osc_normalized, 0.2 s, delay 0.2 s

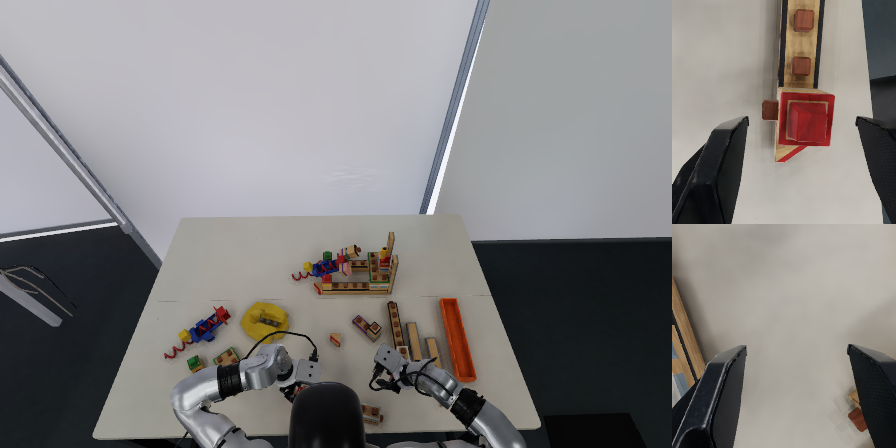R 227 -144 100, 33 47 -82, 82 -57 1, 48. L 195 69 105, -12 -32 -94, -98 19 6, 54. Camera -64 -9 1015, 67 -3 -74, -4 -100 0

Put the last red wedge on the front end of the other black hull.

[0.005, -0.128, -0.036, 0.017, -0.100, -0.336, -0.16, 0.028, -0.138, 0.117, -0.333, -0.042, 0.227, -0.35]
